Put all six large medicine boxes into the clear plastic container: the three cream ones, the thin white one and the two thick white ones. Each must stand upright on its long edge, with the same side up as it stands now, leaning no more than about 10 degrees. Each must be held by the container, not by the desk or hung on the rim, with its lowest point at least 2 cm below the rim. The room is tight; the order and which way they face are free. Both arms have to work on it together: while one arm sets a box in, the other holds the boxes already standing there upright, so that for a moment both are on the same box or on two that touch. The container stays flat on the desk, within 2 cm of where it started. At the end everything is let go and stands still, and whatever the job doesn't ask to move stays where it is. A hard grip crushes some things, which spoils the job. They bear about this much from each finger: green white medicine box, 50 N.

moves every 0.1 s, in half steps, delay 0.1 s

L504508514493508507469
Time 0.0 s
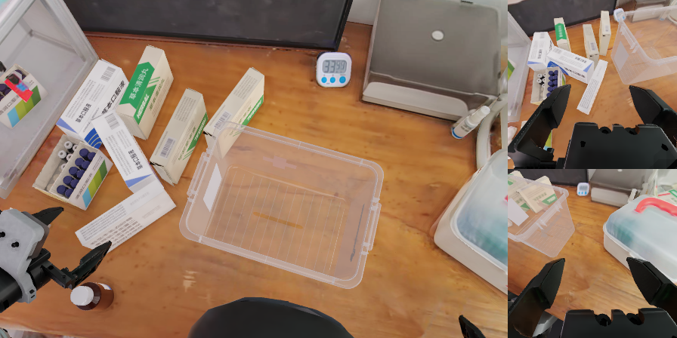C570 R580639250481559579598508518082e567633188 L445638276544558568584499446082e434638217

L508516529483516512469
L512526549471528524480
L516534558462532531495
L517538556455534538500e458398594
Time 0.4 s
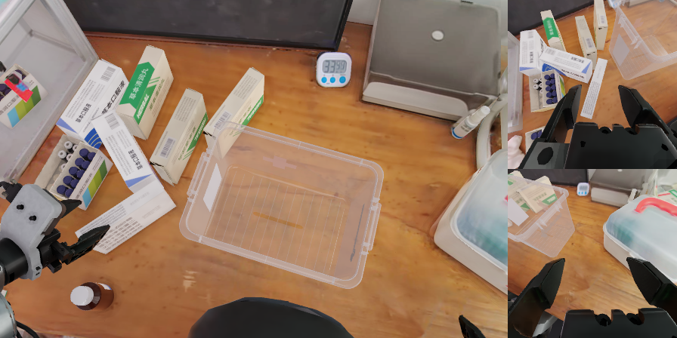C570 R580639250481559579598508518082e567633188 L447640282546569555576501435050e429631224

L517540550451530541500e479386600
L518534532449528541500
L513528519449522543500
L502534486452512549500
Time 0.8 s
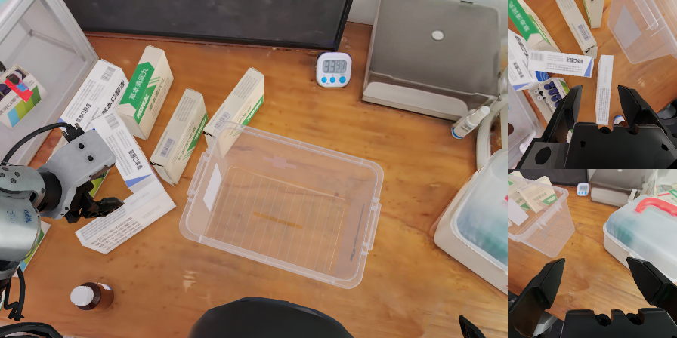C570 R580639250481559579598508518082e567633188 L451644291532591526560502420049e425612242

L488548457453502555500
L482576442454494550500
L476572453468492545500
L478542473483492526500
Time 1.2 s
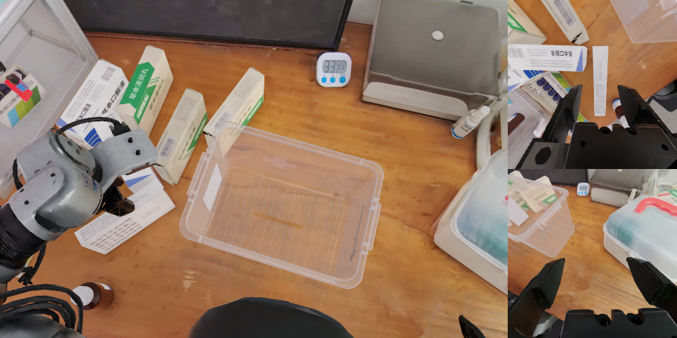C570 R580639250481559579598508518082e567633188 L453649288507600504555500417049e430604254

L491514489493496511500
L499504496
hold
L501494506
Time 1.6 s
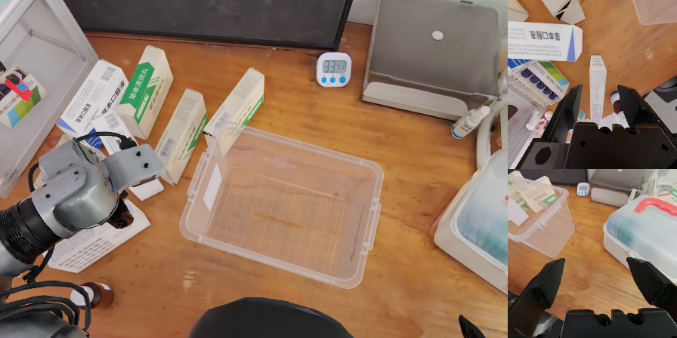C570 R580639250481559579598508518082e567633188 L451653285498600498557499418049e431604256

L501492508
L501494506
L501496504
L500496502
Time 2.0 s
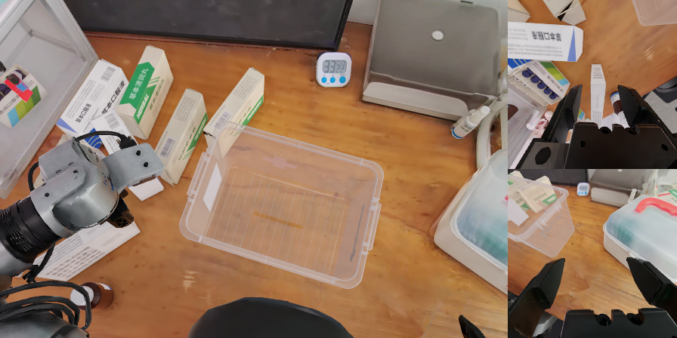C570 R580639250481559579598508518082e567633188 L451653285498600498557500418049e432603256

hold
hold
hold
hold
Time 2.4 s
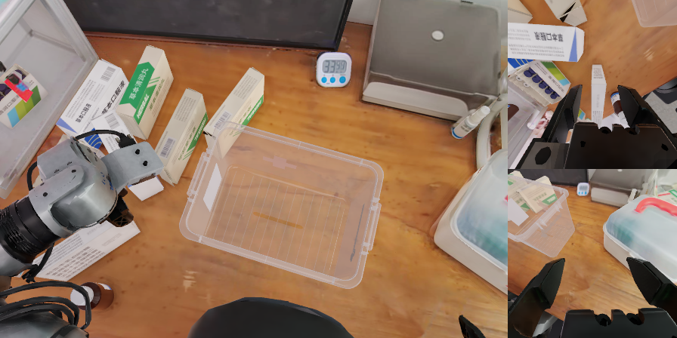C570 R580639250481559579598508518082e567633188 L451652286499600499557500418049e431603255

L480496486
L460490471
L455496466
L470506472503502496500
L490508485503502496500
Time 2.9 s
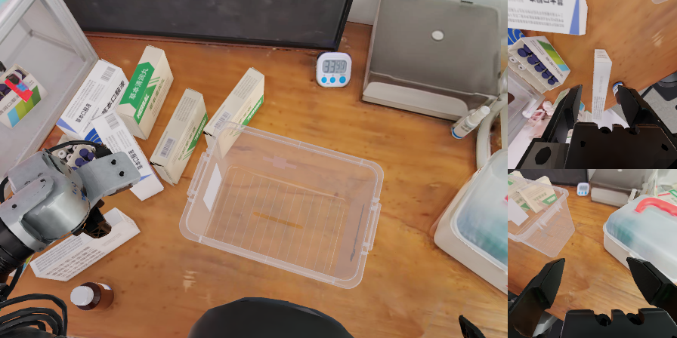C570 R580639250481559579598508518082e567633188 L443652281496600498560501420049e429599249

L503504496503502494500
L508502503
hold
hold
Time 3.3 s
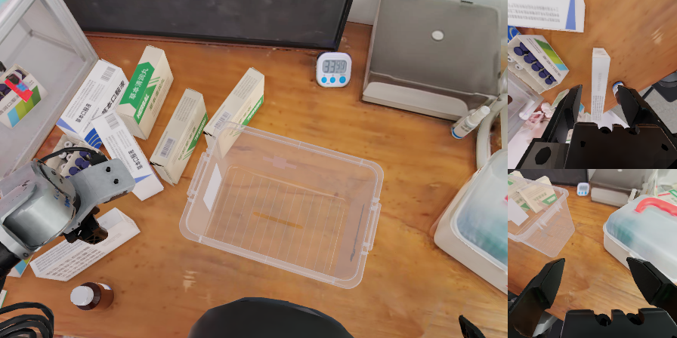C570 R580639250481559579598508518082e567633188 L442653279499600500559501419049e428595245

hold
hold
hold
hold
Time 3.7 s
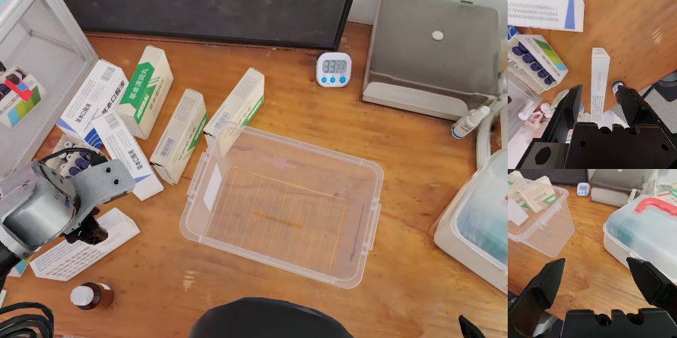C570 R580639250481559579598508518082e567633188 L442653279499600500559501419049e428595245

L500518500
L500536500
L502548498
L502548498
L502532498
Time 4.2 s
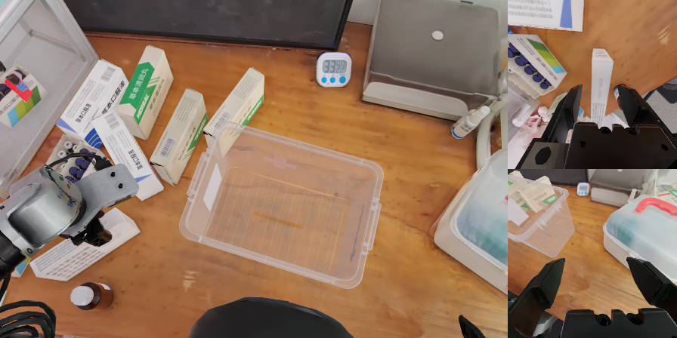C570 R580639250481559579598508518082e567633188 L442659279498600500559501419049e428597246

L502516498
L500504500498502500460
L500502498498502500460
L500502498498502502465
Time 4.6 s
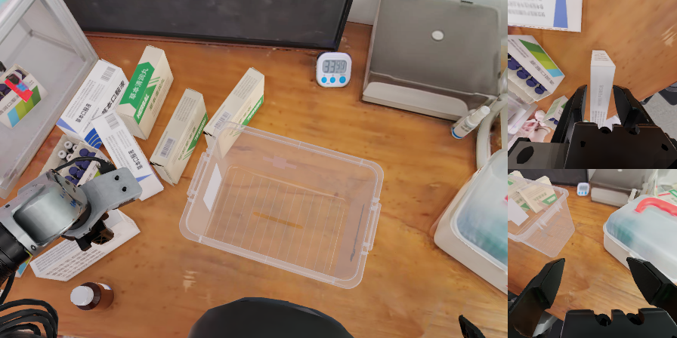C570 R580639250481559579598508518082e567633188 L442661279499600500558501419029e428598246

L498500498500500502478
L498500498500500502478
L500500500500500500478
L506472503504504497490
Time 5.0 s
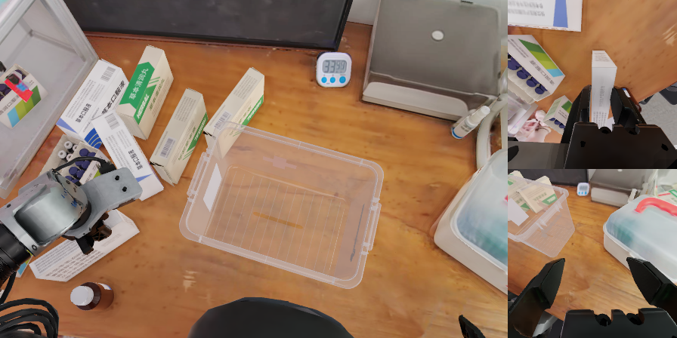C570 R580639250481559579598508518082e567633188 L442661279498600500558501419024e428598247

L513446508505508495490
L533410522519522491490
L549392534529534490490
L563378538539546487490
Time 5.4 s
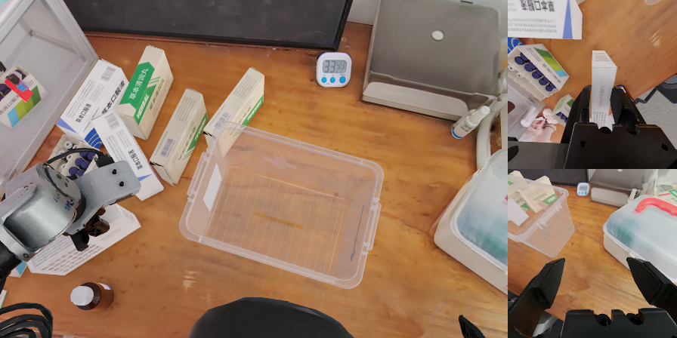C570 R580639250481559579598508518082e567633188 L445652281502600505553503415023e428594244

L576376538545554486490
L581376534547562486490
L588382529547566486490
L594402522541570491490
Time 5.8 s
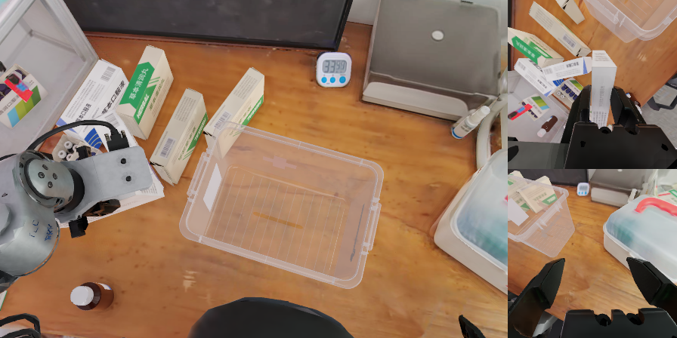C570 R580639250481559579598508518082e567633188 L455634286513596524530519407023e429589239

L599420515537574493490
L602442507528578500490
L601450501527576505490
L597464499524572511490
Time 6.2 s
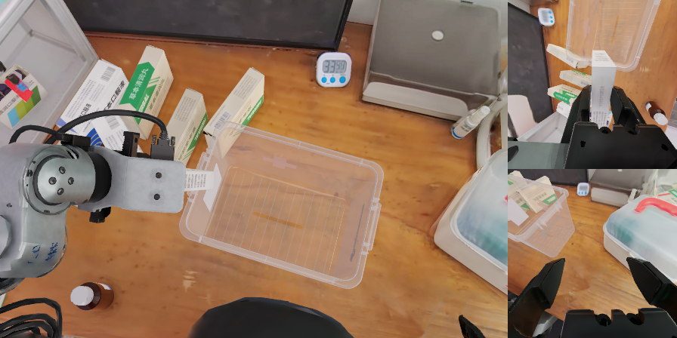C570 R580639250481559579598508518082e567633188 L476619287536588530482538409023e430595247

L582484493515566518490
L587500487505572522490
L591504484503574524490
L592508480501574526490
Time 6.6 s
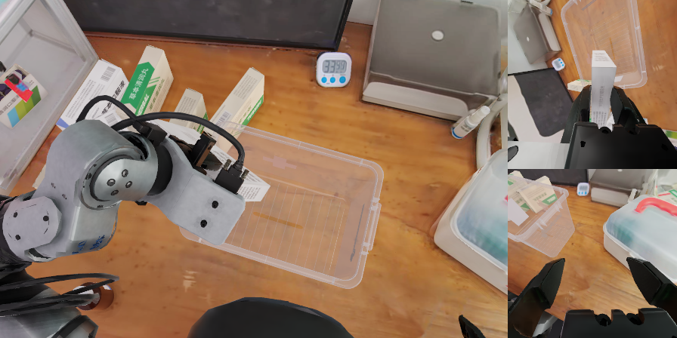C570 R580639250481559579598508518082e567633188 L490614286541588525447545428023e437598262

L590510476499574526490
L585510475499572526490
L583508473502572528490
L583506471504572528490
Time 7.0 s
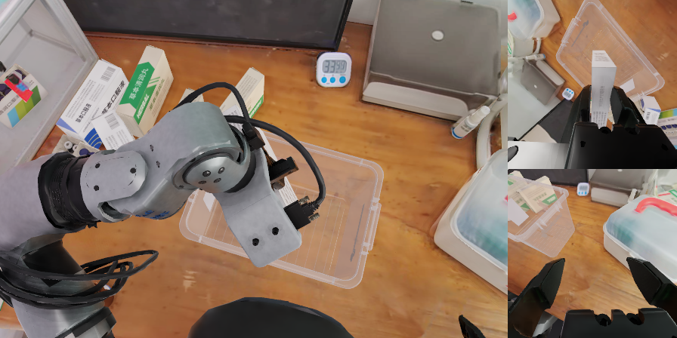C570 R580639250481559579598508518082e567633188 L508615282533594507412533465023e452591271

L581506471504572528490
L575506470504570528490
L571504471506568528490
L554502479505552520490
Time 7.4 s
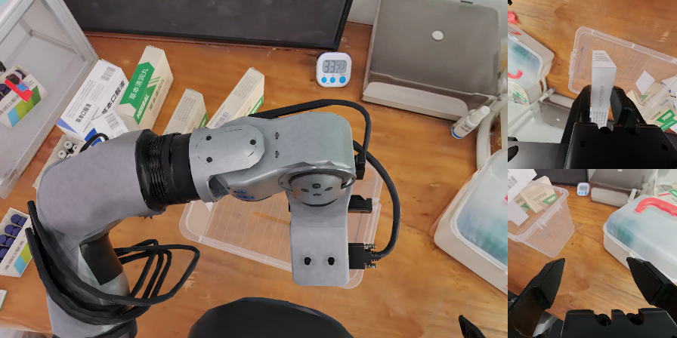C570 R580639250481559579598508518082e567633188 L523617277515599499402515509023e470583272

L540500485502540514490
L521496493501520506490
L512494496500510502490
L504492501
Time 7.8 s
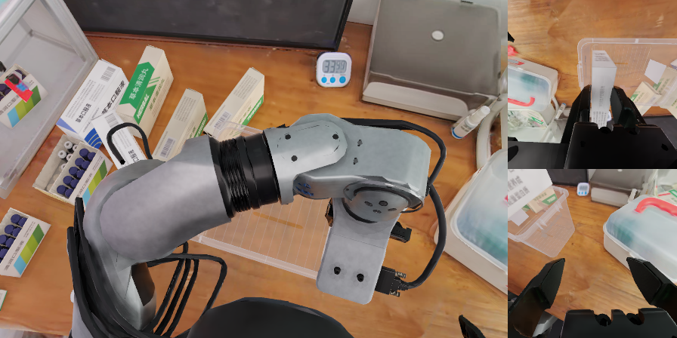C570 R580639250481559579598508518082e567633188 L529618274506600498405506531023e482578268

L504492497
L504492497
L506490497
L504492497
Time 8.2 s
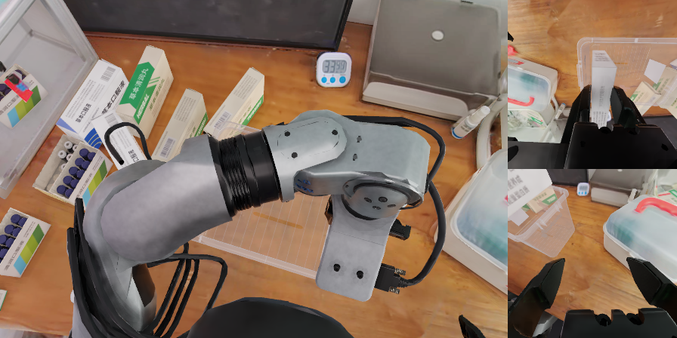C570 R580639250481559579598508518082e567633188 L529617274506600498405506531023e482578267

L502496500
hold
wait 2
L506522497500498498490
L511546494
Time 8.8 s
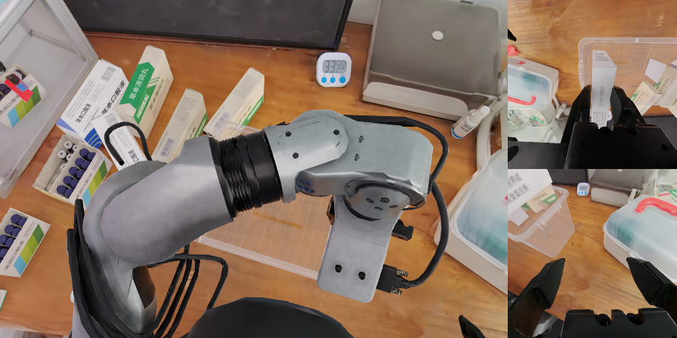C570 R580639250481559579598508518082e567633188 L529617274506600498405506531023e483577267

L508572497
L504582501502498500490e501512508
L502588500e501514510
L500592502502500498490
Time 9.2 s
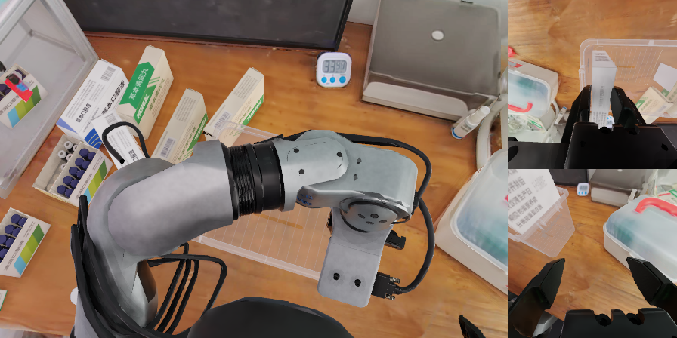C570 R580639250481559579598508518082e567633188 L531628273509600497405509530023e483580269

L502592500
L502592500501500496490
L506588499
L506586499501500496490
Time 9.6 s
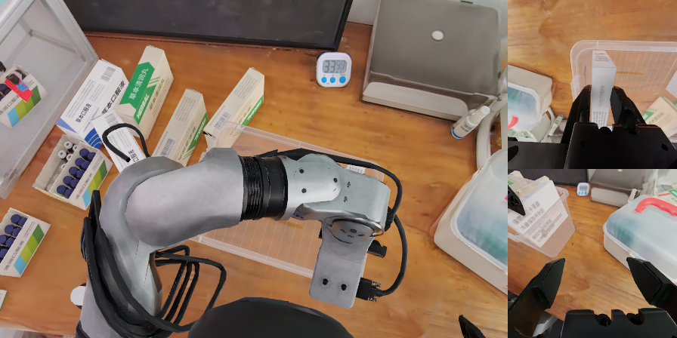C570 R580639250481559579598508518082e567633188 L531642273510599497405511530023e483583271

L508576499e510550517
L506568501e510550515
L508550501
L512536498
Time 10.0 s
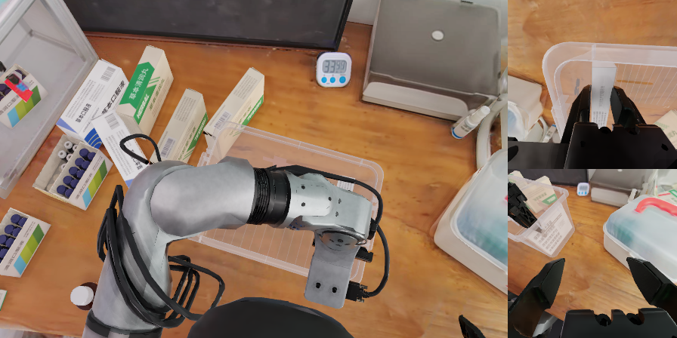C570 R580639250481559579598508518082e567633188 L532657272511599496405512529023e485592274

L506522503
L502512502
hold
hold
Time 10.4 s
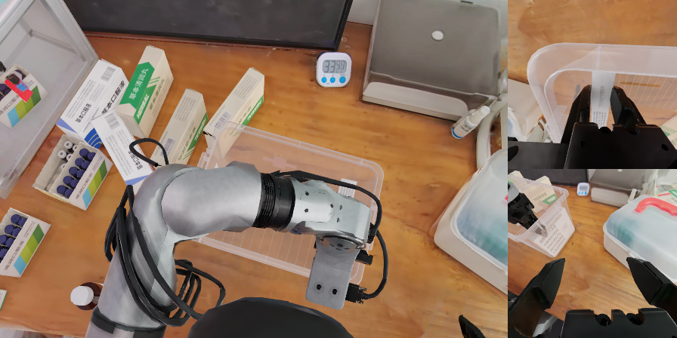C570 R580639250481559579598508518082e567633188 L533660273512599497405513529023e487594274

hold
hold
hold
hold
hold
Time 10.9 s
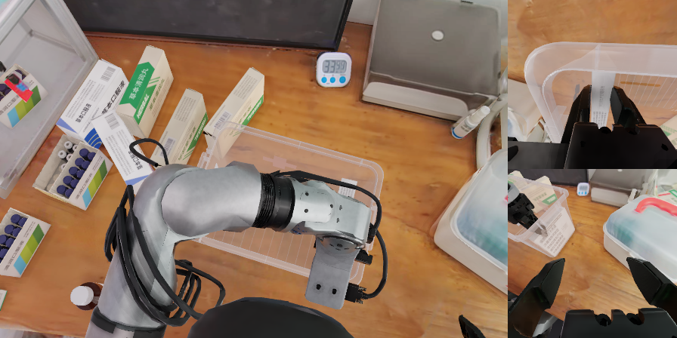C570 R580639250481559579598508518082e567633188 L533660273512599498405512529023e487594274

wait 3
L498500498500502500514
L494500499500502500508
L496500501500500500507
L496500503
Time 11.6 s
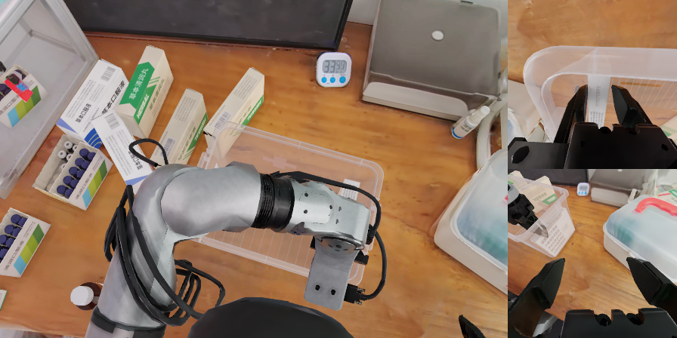C570 R580639250481559579598508518082e567633188 L533661272512599497405513530032e486594274

hold
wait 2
L494472503
L492442503
L485402506500502500514
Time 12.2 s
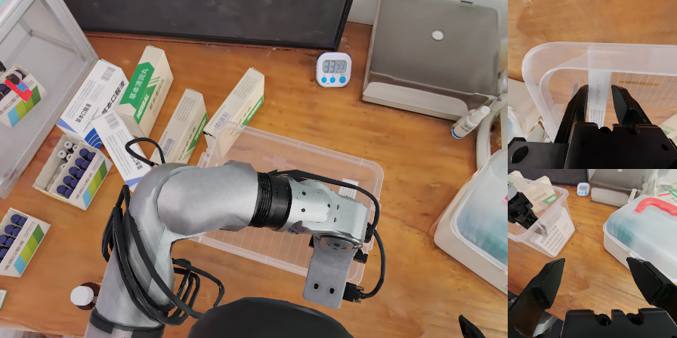C570 R580639250481559579598508518082e567633188 L532658273513599498405513529031e485593274

L479380507498504498514
L446396533503510494517e424472502
L419422557507516491510e404494507
L395454578513518492506
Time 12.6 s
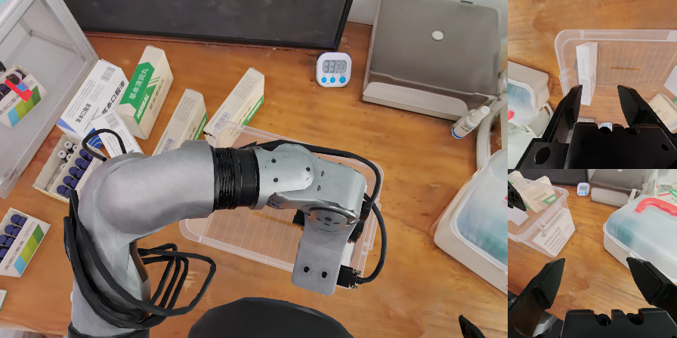C570 R580639250481559579598508518082e567633188 L525640278515599499406515530051e475586273

L388474581516522496500
L380488586518516498500
L378494585518514498500
L377498581516508500500
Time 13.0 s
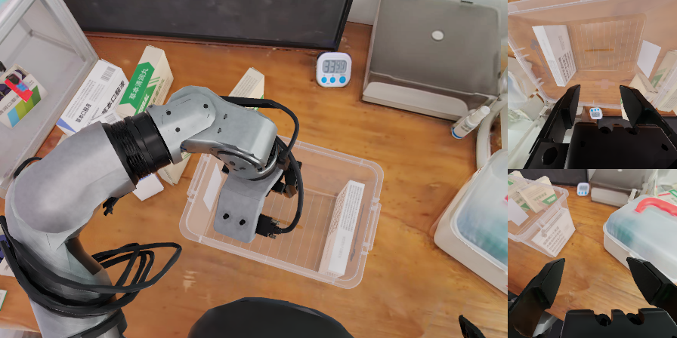C570 R580639250481559579598508518082e567633188 L505636293519598506409515539054e459589273

L375500581515504504500e464536499
L371510579511498509500e485540506
L371516577512494513500
L384544568506494515500
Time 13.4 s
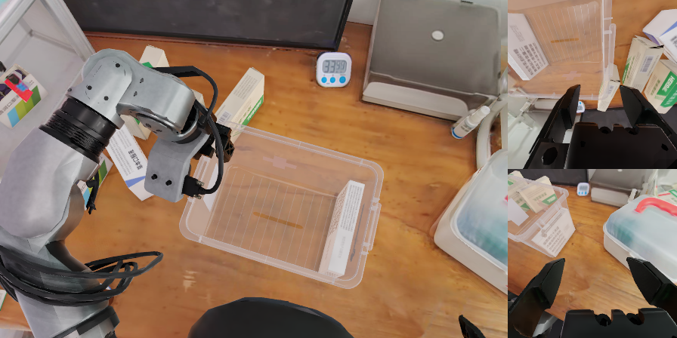C570 R580639250481559579598508518082e567633188 L484638307517598513409511541054e453594273

L391578559499494522500e528506512
L411586544497494523500
L426584536499496520500
L460548517499498510500
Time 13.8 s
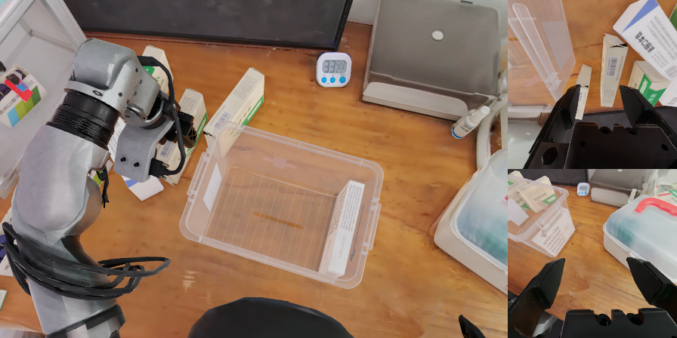C570 R580639250481559579598508518082e567633188 L469650315509599512408504538054e456596275

L481518511501500506500
L490502503
L492500501
L494500501
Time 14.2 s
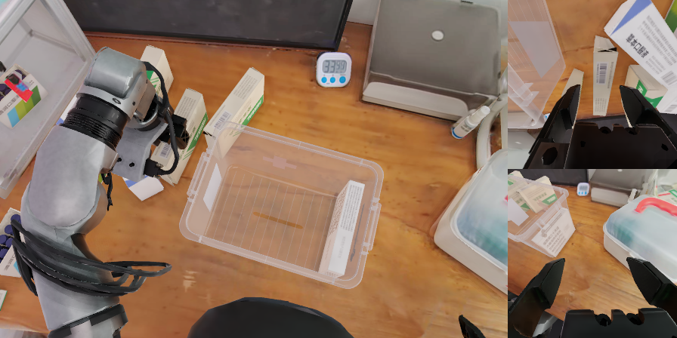C570 R580639250481559579598508518082e567633188 L467654317507599512408502538054e457599275

L494500501
L496500501
hold
hold
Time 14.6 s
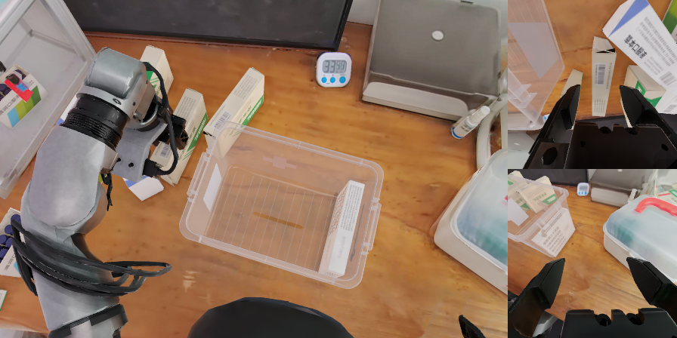C570 R580639250481559579598508518082e567633188 L466654317506599512408501538054e457599275

hold
hold
L498518502500498500500
L494536503
L496548501
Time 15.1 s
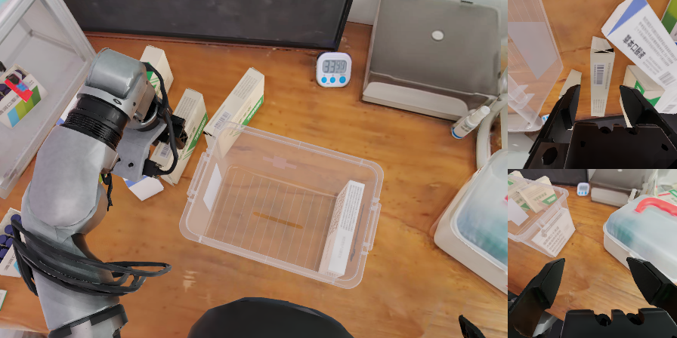C570 R580639250481559579598508518082e567633188 L466654317506599512408500538054e457599275

L502546500
L506528501
L506512501
L504502499502500498460
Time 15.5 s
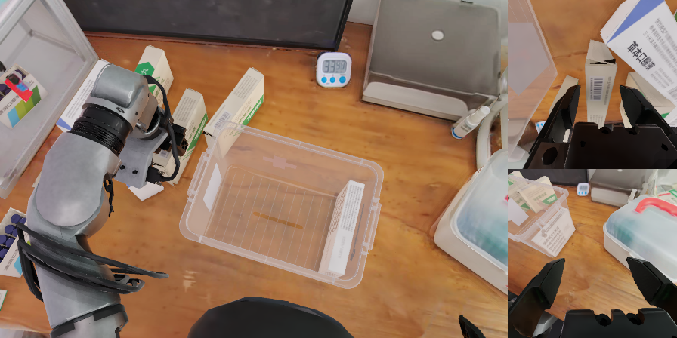C570 R580639250481559579598508518082e567633188 L465662317505599512407500537054e456603276

L504502497500498498460
L504502497500500498460
L504504497498500498472
L504504497500500498471
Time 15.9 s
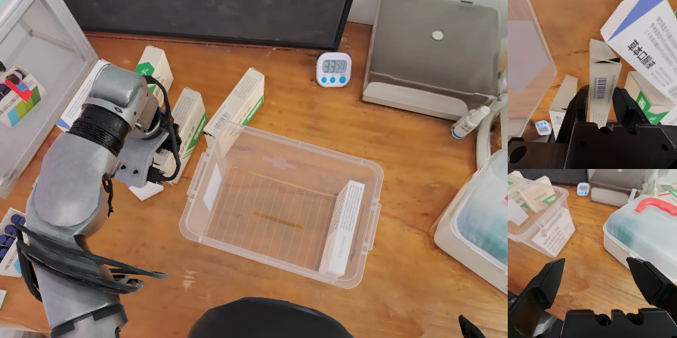C570 R580639250481559579598508518082e567633188 L465662317505599513407500537030e456603275

L504504497500500498471
L506476501
L509450505
L507418505
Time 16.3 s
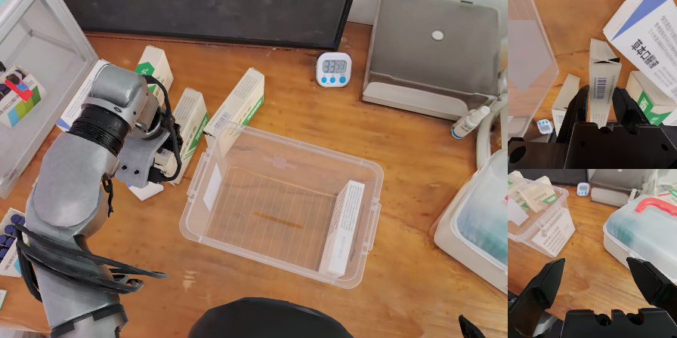C570 R580639250481559579598508518082e567633188 L465662317506599513407501537029e455603275

L493402505503496506490
L489390495507496505490
L492384489509496505490
L517380480518504498490
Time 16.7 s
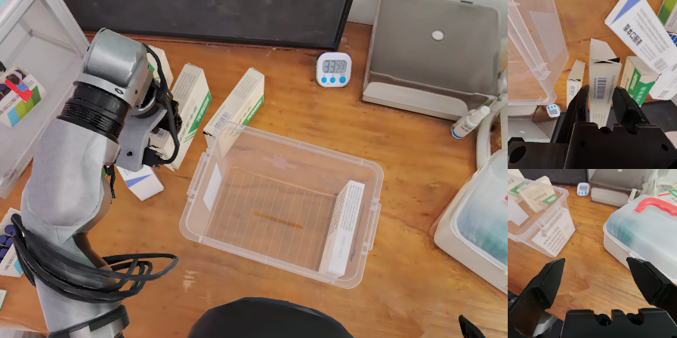C570 R580639250481559579598508518082e567633188 L467642318507598516407500537029e459593274

L541382472525510493490
L573404456522516487490
L598416447520518485490
L620446434508516485490
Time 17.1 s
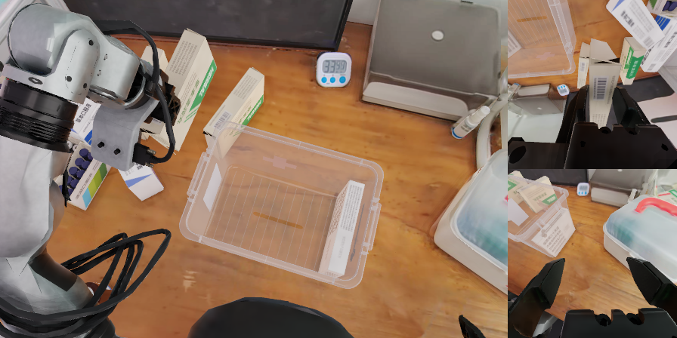C570 R580639250481559579598508518082e567633188 L474621314512594532409497542029e455580267

L621472426498508486490
L620500416485500492490
L616508414481492496490
L611512411476486499490
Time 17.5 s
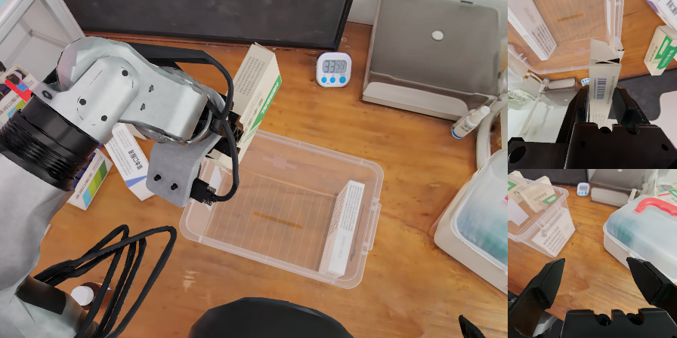C570 R580639250481559579598508518082e567633188 L493615303520592533412502548029e456572261

L607510409474480501490e558482496
L601506408474476501490e556490499
L599500406476476501490
L578496421482480500490
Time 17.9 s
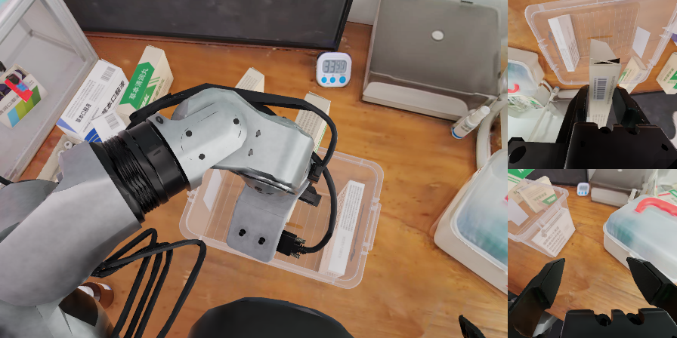C570 R580639250481559579598508518082e567633188 L514618286514597520408505539029e469568259

L559494440486482500490
L532492468492488497490e514502502
L516492486496494499490e503506508
L504490499
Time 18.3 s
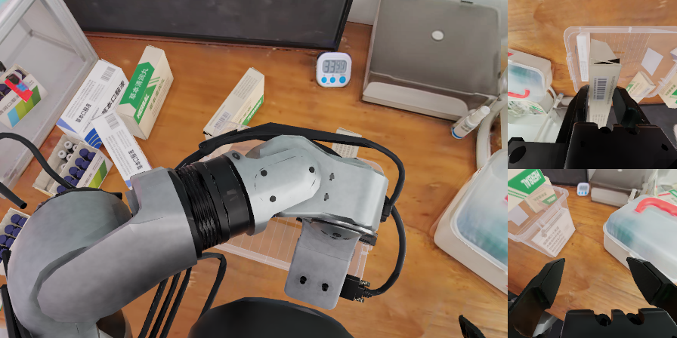C570 R580639250481559579598508518082e567633188 L524619276511598514405506531029e477566257

L500494502
L500494502
L500494502
L500496502
